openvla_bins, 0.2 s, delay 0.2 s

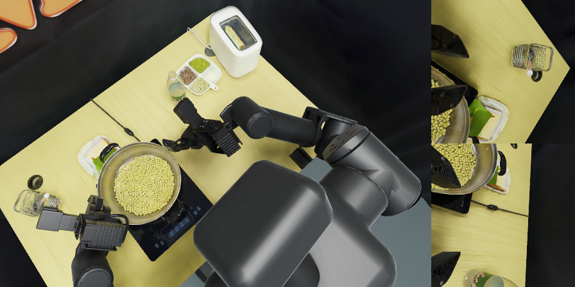R -138 -46 851, -66 -11 74, 54 -76 37, 91. L -382 199 781, -53 -1 85, 24 -96 14, 45. Camera 984, 0 -29 -96

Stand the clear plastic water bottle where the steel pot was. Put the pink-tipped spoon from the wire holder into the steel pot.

138 108 131 138 124 130 237 114 120 128 122 127 109 106
